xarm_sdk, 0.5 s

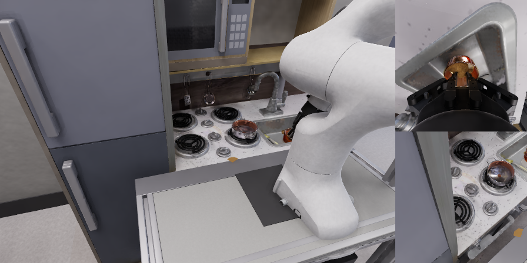R 340 -231 35, 17 33 -93, -87 50 2, 22. Camera -308 359 588, 79 -22 -57, -27 -96 0
arm.set_servo_cartesian([340.0, -230.8, 34.9, 178.9, 21.8, -120.2])
arm.set_gripper_position(220)

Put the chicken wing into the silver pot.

arm.set_servo_cartesian([330.6, -225.0, 81.6, 178.4, 22.0, -120.5])
arm.set_gripper_position(0)
